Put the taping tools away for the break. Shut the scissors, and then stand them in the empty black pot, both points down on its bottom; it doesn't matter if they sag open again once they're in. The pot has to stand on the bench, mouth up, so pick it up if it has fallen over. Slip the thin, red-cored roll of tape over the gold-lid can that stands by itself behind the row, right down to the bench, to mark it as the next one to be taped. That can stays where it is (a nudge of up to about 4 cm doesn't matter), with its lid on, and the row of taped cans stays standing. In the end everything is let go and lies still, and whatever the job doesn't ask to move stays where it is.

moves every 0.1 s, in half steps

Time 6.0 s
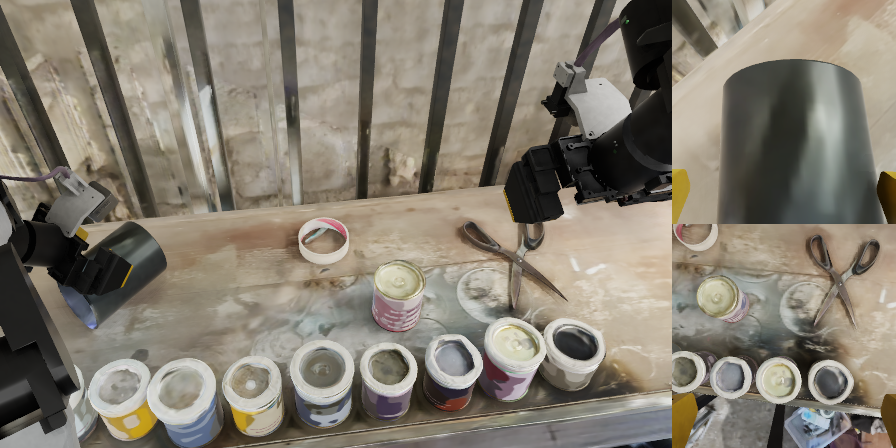C545 R559593353485589543597504525094 L414647382536573558581505442094

L504532491
L504532491
L504532491
L504530491494500499500
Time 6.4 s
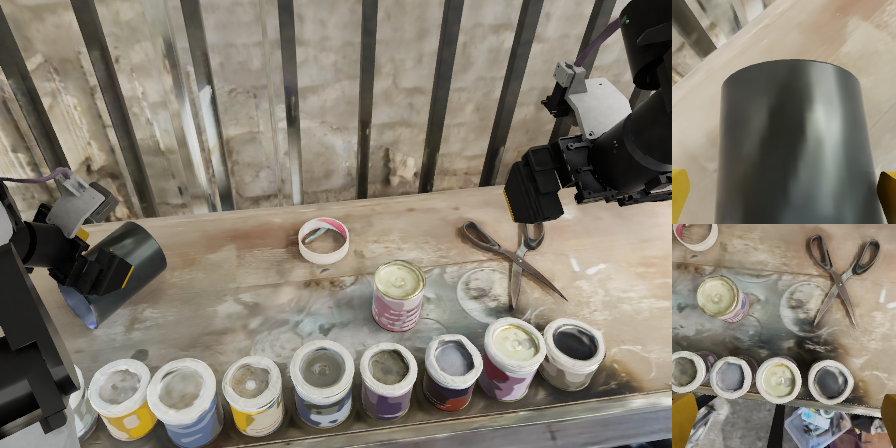C545 R559593353485589543597504525094 L414648382537573558581505442094

L504530491494500499500
L504530491494500499500
L502526490
L499516494
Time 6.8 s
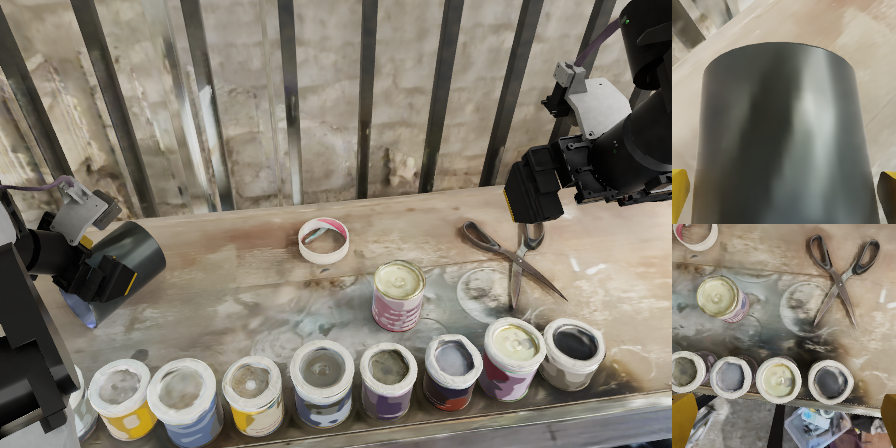C545 R559593353485589543597504525094 L415651381538574556581503442094

L498506498
hold
hold
L498500500500498502460
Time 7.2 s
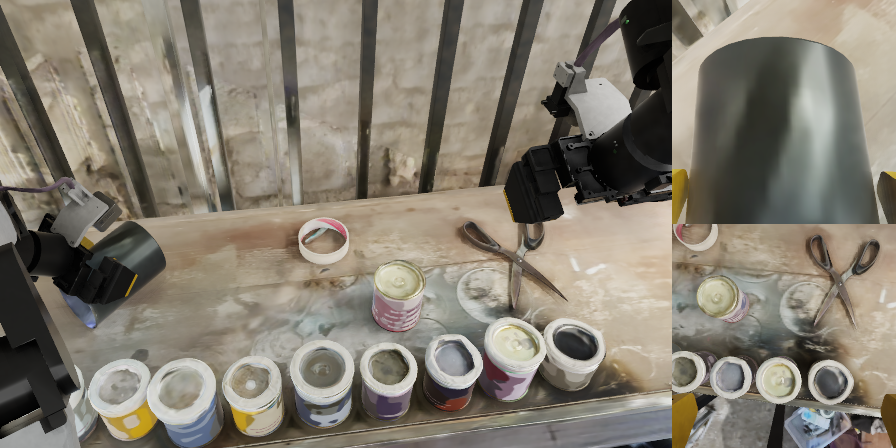C545 R559593353485589543597504525094 L415651381538574556581503442094

L498500500500498502460
L498500500500498502460
L498500498500498502460
L498500498498498502460
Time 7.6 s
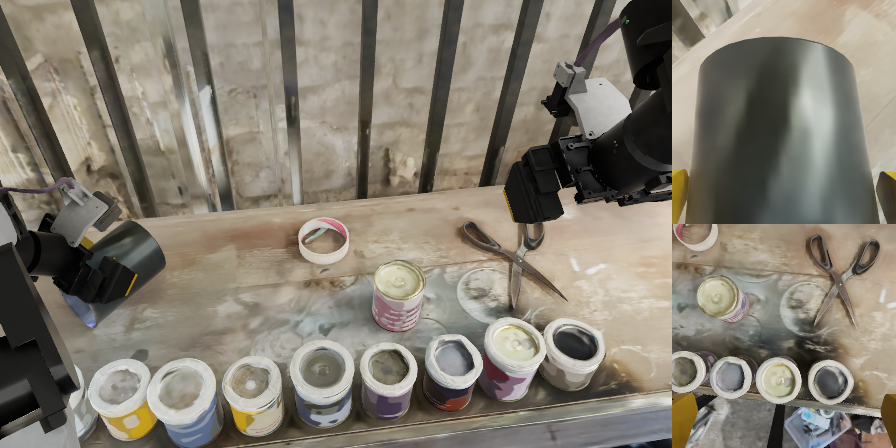C545 R559593353485589543597504525094 L415651381538573557581503442094

L495482505501500504490
L491462512505500505490
L497444514504502511490
L505428515503504513490
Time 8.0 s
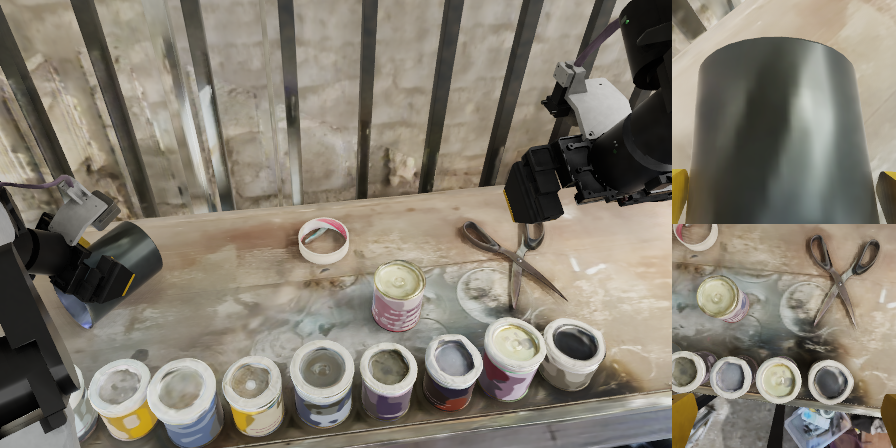C545 R559593353485589543597504525094 L414650380535576554582503443094

L519422516503512521490
L533418518504518529490
L549422519500524539490
L553420518501528543490
